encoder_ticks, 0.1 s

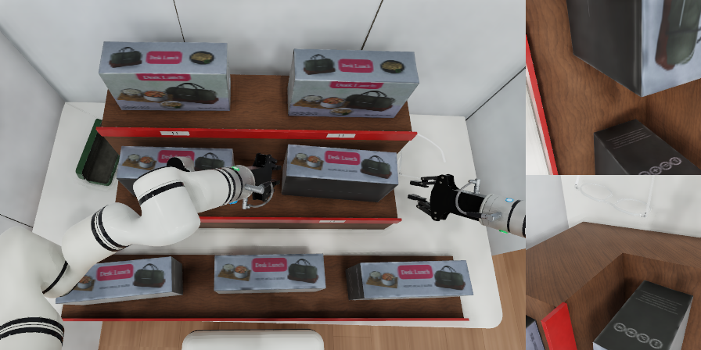R joints 7 63 -88 -81 -72 -68 252, 391 -324 255, 48 52 -71, -85 6 -53, 23. L joints -59 -99 108 97 129 80 -327, 419 -31 264, 39 -47 -79, 88 -7 48, 24. Camera 161 13 955, 35 -3 -94, 0 -100 3
2127,2770,1049,1131,1233,1270,4921,23,1379,921,3282,3152,3518,2954,-1669,24

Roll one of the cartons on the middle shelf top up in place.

2166,2809,1021,1199,1213,1280,4879,24,1400,900,3303,3096,3535,2899,-1625,23
